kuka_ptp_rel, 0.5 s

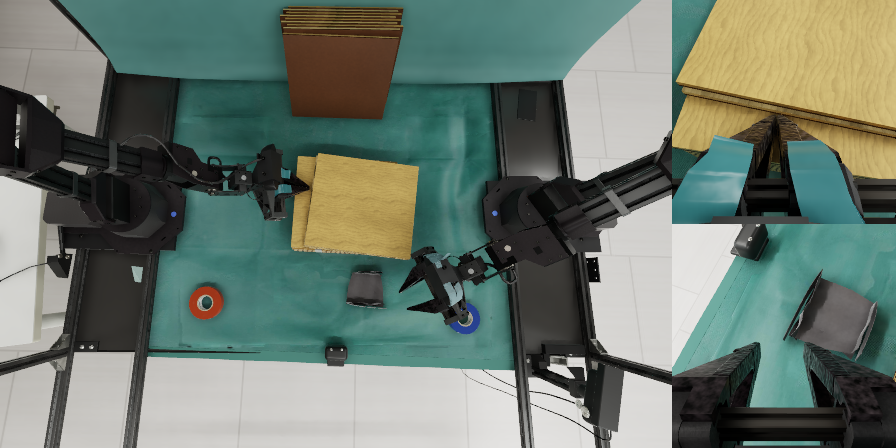R joints 32 -10 56 10 -8 5, -199 -153 100, -40 67 -62, 91 38 -18, 34. L joints 8 1 56 2 -24 -1, 49 73 76, 9 -84 -54, -99 -10 -1, 0. Camera -162 16 794, 17 -2 -98, 0 -100 2

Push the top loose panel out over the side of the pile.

R: PTP_REL {A1 0.74, A2 -1.86, A3 2.85, A4 4.33, A5 -3.06, A6 -5.12}
R: GRIP(34.0)
L: PTP_REL {A1 -0.13, A2 -3.30, A3 0.66, A4 0.01, A5 2.43, A6 -0.02}
L: GRIP(34.6)
